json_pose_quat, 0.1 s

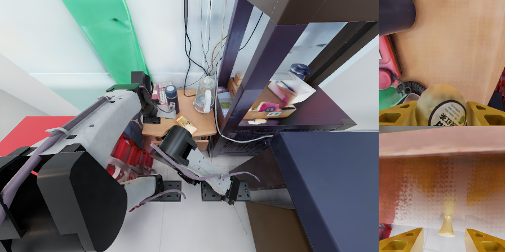R 217 62 263, 78 23 -58, 15 -97 -19, 31. L 316 165 493, 39 -1 -92, -92 -2 -39, 34. Camera 0 5 914, 52 0 -85, 0 -100 -1
{"right": {"position": [0.217, 0.062, 0.263], "rotation": [0.119, -0.887, -0.023, -0.445], "gripper": 0.031}, "left": {"position": [0.316, 0.165, 0.493], "rotation": [0.138, -0.699, 0.686, -0.147], "gripper": 0.034}}

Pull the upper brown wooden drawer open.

{"right": {"position": [0.220, 0.063, 0.263], "rotation": [0.115, -0.886, -0.018, -0.449], "gripper": 0.032}, "left": {"rotation": [0.139, -0.699, 0.686, -0.146], "gripper": 0.032}}
